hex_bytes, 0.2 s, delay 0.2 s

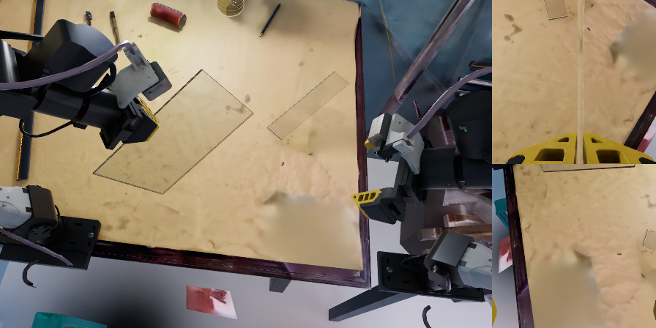R 199 541 260, -72 64 26, 35 0 94, 93. L -142 540 342, 59 78 23, 49 -11 -86, 2. Camera 820, 2 89 45, 100 -2 0

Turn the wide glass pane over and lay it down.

80080080080080080000A7D76F08836F57EB680FFF
